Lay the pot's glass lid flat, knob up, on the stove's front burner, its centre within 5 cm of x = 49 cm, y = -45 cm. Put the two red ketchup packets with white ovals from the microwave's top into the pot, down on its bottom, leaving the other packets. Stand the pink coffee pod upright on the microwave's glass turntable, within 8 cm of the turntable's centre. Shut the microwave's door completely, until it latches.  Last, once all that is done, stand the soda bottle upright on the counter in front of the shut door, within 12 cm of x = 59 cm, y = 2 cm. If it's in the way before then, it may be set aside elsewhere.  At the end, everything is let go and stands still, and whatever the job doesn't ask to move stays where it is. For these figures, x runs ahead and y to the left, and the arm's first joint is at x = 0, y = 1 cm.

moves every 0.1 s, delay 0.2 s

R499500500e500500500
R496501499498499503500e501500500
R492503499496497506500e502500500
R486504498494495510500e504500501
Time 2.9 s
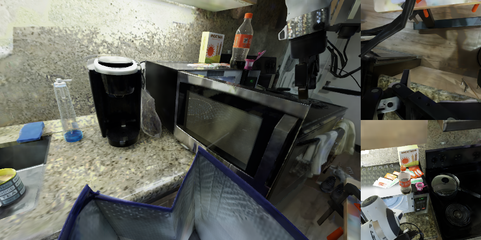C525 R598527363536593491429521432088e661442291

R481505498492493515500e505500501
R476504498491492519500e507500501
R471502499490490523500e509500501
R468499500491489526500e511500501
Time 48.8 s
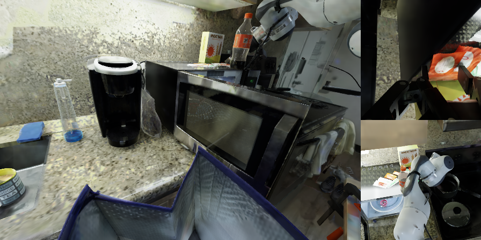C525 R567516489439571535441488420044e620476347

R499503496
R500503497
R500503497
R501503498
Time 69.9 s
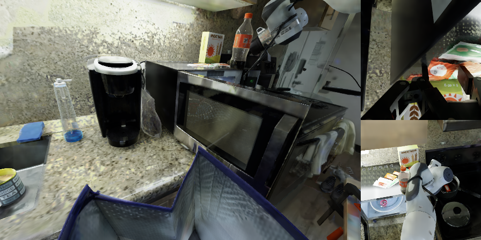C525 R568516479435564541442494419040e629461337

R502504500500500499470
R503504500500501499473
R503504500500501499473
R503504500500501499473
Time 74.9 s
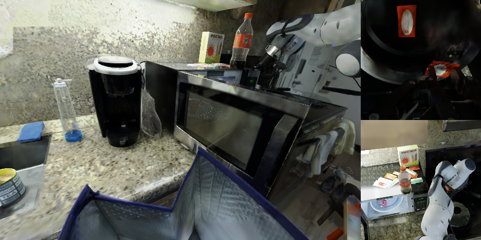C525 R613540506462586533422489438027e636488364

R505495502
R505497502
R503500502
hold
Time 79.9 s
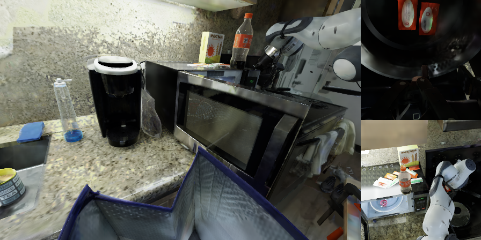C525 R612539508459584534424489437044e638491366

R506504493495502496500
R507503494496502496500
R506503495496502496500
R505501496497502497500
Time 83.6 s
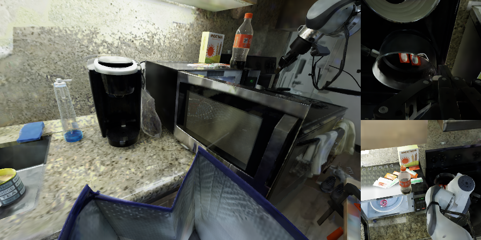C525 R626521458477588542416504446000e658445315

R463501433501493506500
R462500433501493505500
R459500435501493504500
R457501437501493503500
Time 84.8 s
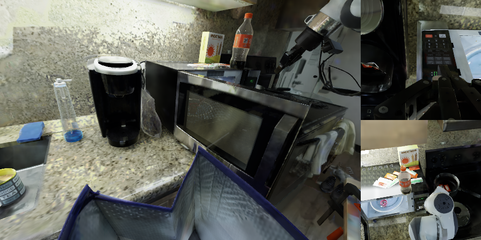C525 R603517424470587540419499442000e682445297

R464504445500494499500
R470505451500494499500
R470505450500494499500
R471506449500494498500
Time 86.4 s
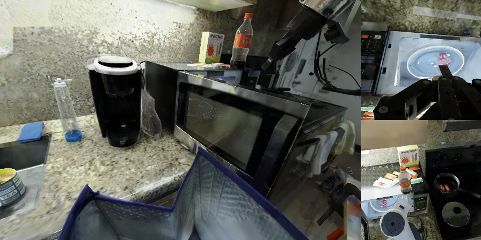C525 R570511388467586539423499436000e682445287

R469504445499494499500
R474505451499494499500
R474504450498494498500
R473504450498494498500
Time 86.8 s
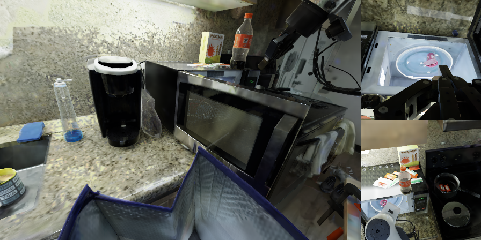C525 R562510379466585539424500435000e681445286

R468502446498494498500
R473504452498495498500
R471505452498495498500
R470507452498495498500
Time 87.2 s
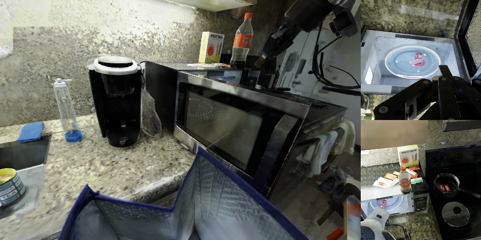C525 R555508370465585539425500434000e680445285

R466507448497494498500
R472508454497494497500
R471509454497495497500
R469511454498495497500
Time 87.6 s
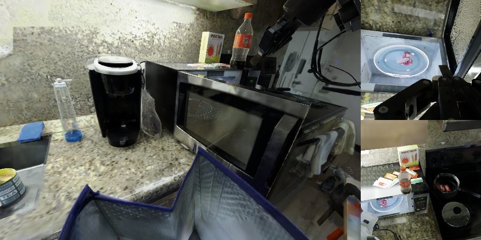C525 R547506361464585538426499432000e678444285

R465512450498495497500
R472513456498495497500
R471518457498496497500
R470521459498496497500
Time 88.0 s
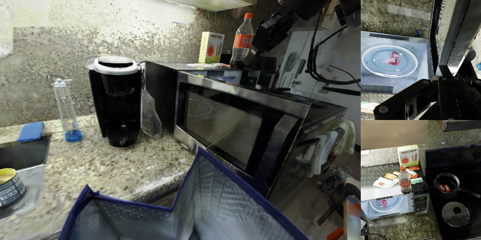C525 R538506352463585538427499431000e673443286

R469524459499496497500
R474522464499496497500
R480525471500496497500
R486527478501496497500
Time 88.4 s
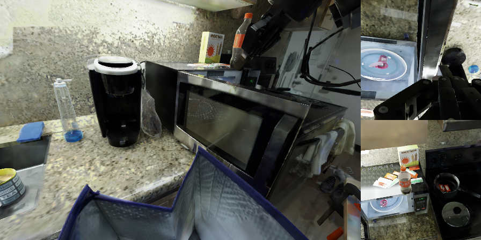C525 R530510344464586536427498431000e668443287

R490528481501496498500
R491526481502496498500
R493524482502496499500
R496522483502496499500
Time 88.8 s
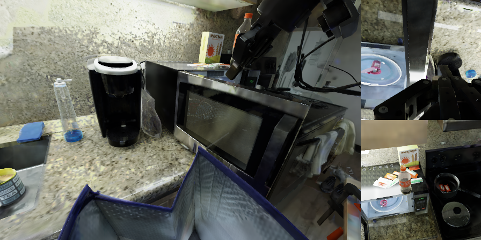C525 R527515342465587535427498431000e664442288

R499521484502496499500
R501521486502496499500
R502521486502496499500
R503521486502495499500
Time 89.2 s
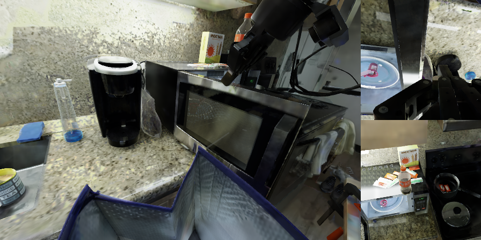C525 R525518342465587535427498432000e662442289

R503519486502495499500
R503516486502495499500
R503514486502496499500
R503512485502496499500
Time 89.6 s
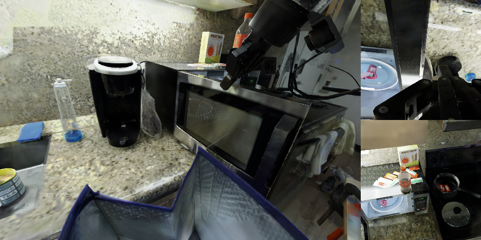C525 R525520342465587535427498431000e661442290

R503512485502496499500
R503512485502496499500
R504510488502496499500
R504506492
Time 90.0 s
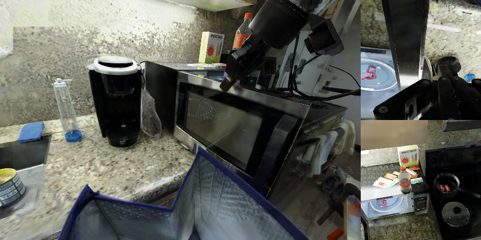C525 R525521340464587535428498430000e661442289

R504502497
R503498500
R503496501
R502497501
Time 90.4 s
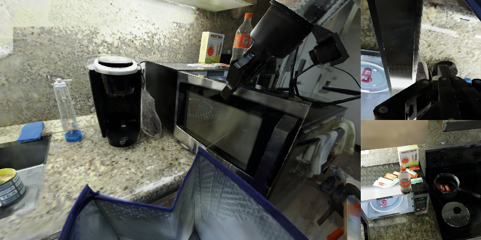C525 R525524338464587535430500429000e661442289

R501498500
hold
hold
hold
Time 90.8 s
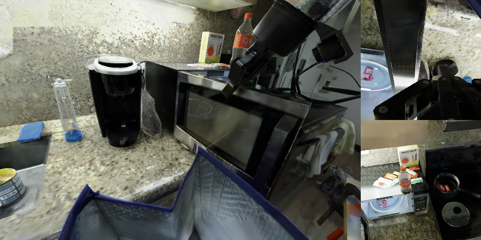C525 R526523338464586535430500429000e662442288

hold
R500490500
R500479500
R506466507
R513457514
R523467523499500500514
R530480530499500500514
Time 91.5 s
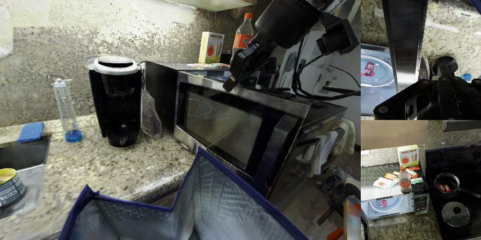C525 R526518339463586537430500429000e664442287

R534494533499500500511
R528502523
R527505521
R524504519498499502500
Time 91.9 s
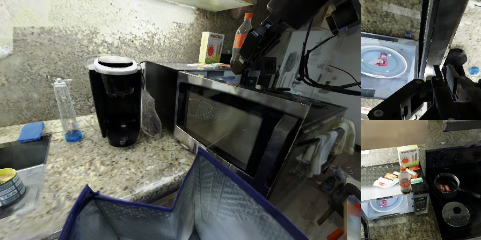C525 R535511350464585539429502429014e670443286

R523503520498499503500
R521503519498499503500
R518502516498499503500
R514502512498499503500
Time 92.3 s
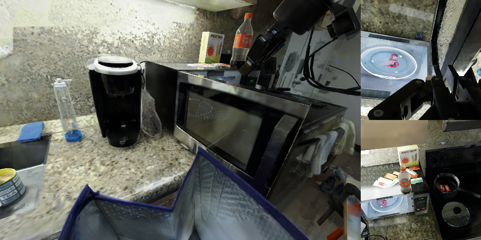C525 R542512357464585539429503429014e674444285

R511501509498499503500
R509501507498499502500
R508501506498499502500
R506501506498499502500
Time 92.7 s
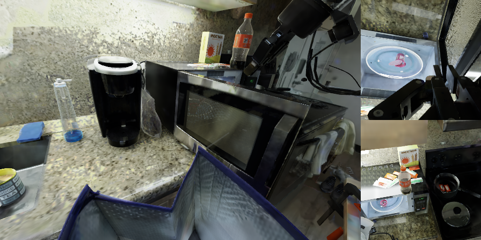C525 R546512360463584540429502429014e676444284

R506501506498499502500
R506501506498499502500
R504501504498499502500
R502500502497499502500
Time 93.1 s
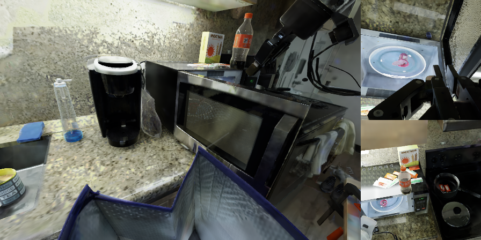C525 R548513363463584540429503429014e677444283

R500500500497499502500
R499500499497499502500
R499500499497499502500
R499500499497499502500
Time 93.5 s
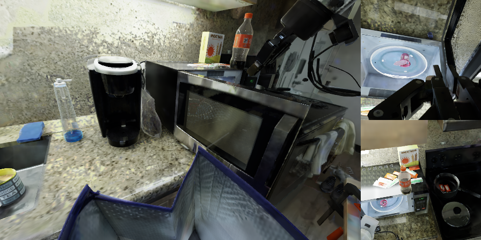C525 R549513363463584540429503429014e678445283

R497501501498499502500e500500503
R492505504498499503500e494498507
R483511510498499504500e486496514
R474520519498498506500e474493523
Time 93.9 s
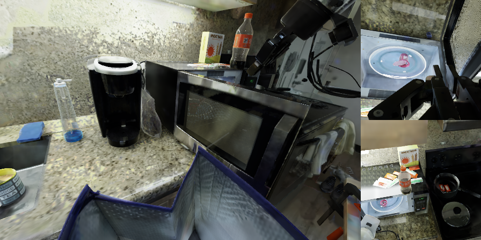C525 R549513364461584539430500429014e677444284

R465529529498498507500e461491533
R459539537498498508500e449492541
R457547545499498508500e439494547
R457552551501499508500e432498550
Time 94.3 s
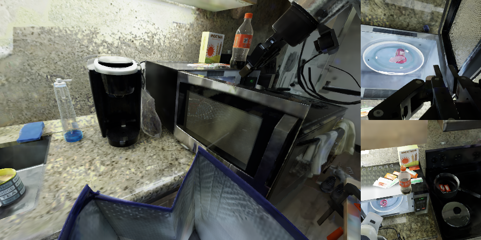C525 R543517371454580538431494428014e671443290

R460556556503500508500e427504551
R464558560505501508500e423510551
R470559561507502507500e422516549
R477558560510502505500e423522546
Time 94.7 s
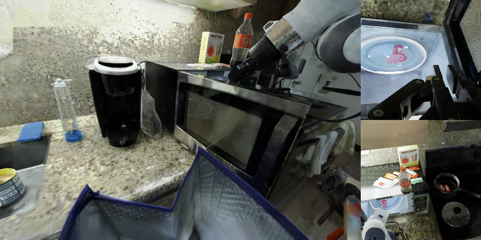C525 R536532386446574540431489428014e655443301

R483555556511502504500e427526542
R488550551512501503500e433529536
R491544544512500502500e440530531
R493537537512499501500e448529525
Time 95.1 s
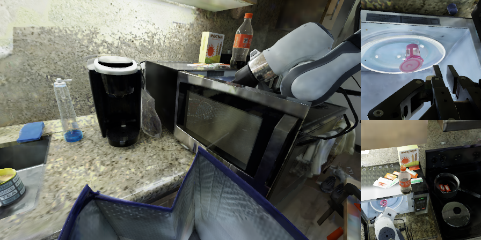C525 R535546401444568547430491429014e640447312

R492529527510498500500e458525519
R490520517508498500500e468520513
R488511509505498500500e479513507
R487505504503498500500
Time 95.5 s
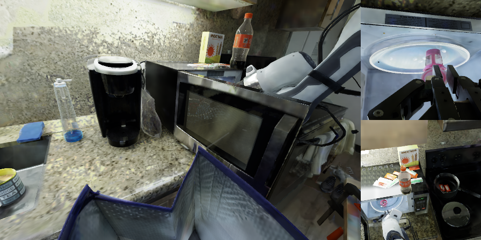C525 R537557412444561556429498430014e627453319

R488502502
R489501501
R490502500
R490503500
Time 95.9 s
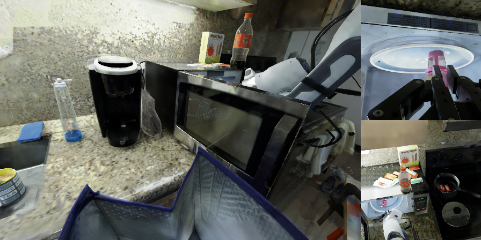C525 R537558413443560557429500429014e624455321

R491503500
R494504501
R497503501
hold
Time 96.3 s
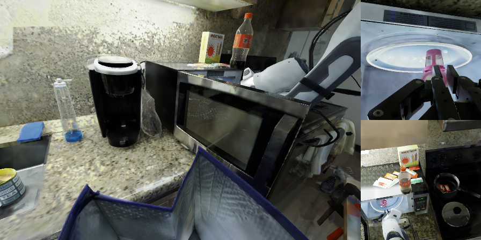C525 R535558413443559556430500428014e623456321

hold
hold
hold
hold
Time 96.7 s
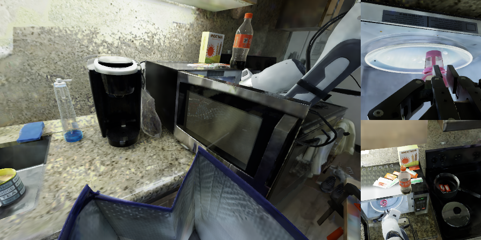C525 R534559414443559557430501428014e622456321

hold
hold
hold
hold
hold
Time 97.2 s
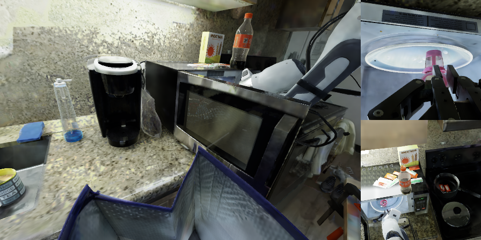C525 R534559414443559557430500429014e622456321

R498502501
R495504504
R488510510
R482516517
R477522522
R474526525
R476526524
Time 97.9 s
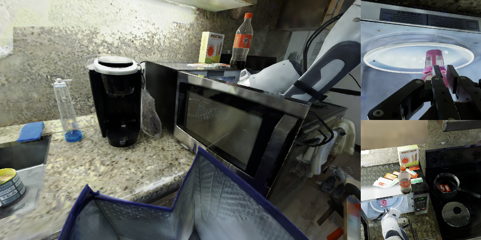C525 R532560416443559557429500429014e619459322

R478525523
R481521520
R483518518
R485514516
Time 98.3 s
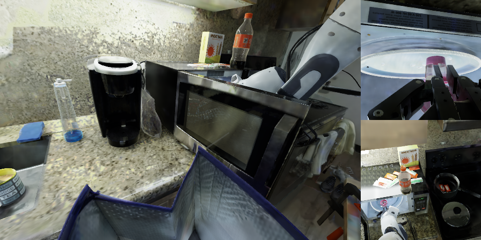C525 R526566421443559557429500429014e614465326

R487510515
R488508515
R489506515
R491506514
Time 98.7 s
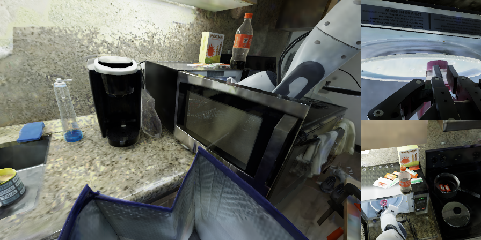C525 R523568424443558557429500429014e611468329

R492506512
R494506509
R496506507
R500504502
